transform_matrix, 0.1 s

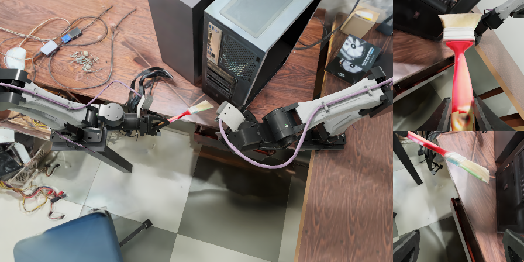R -23 -91 220, 45 51 -73, 81 -58 10, 74. L 11 114 150, 12 -95 -27, -65 -29 70, 19. Camera -287 -6 979, 30 1 -95, 1 -100 -1
right matrix: 0.370 0.811 0.454 -0.023 0.642 -0.576 0.506 -0.091 0.671 0.104 -0.734 0.220; gripper: 0.074
left matrix: 0.746 -0.655 0.124 0.011 -0.092 -0.286 -0.954 0.114 0.660 0.700 -0.273 0.150; gripper: 0.019

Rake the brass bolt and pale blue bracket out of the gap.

right matrix: 0.445 0.597 0.667 -0.007 0.383 -0.801 0.461 -0.107 0.809 0.051 -0.585 0.228; gripper: 0.075
left matrix: 0.908 -0.354 0.223 0.032 0.116 -0.297 -0.948 0.121 0.402 0.887 -0.229 0.159; gripper: 0.000
